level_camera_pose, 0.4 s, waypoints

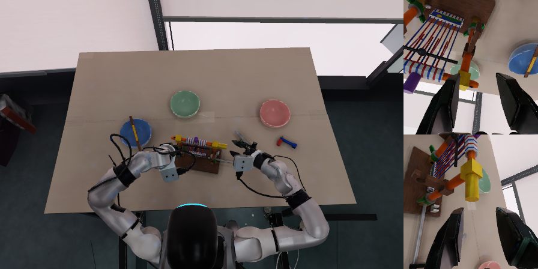R 112 867 317, -69 44 58, 13 -71 70, 33. L -101 863 308, 7 89 45, -98 14 -11, 39. Camera 1077, 0 92 39, 100 0 0
R528717329431544558513429570033 L475716327507589545402514489039

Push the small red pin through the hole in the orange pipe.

R529710335434546559510427568034 L463722327506593537408519466040
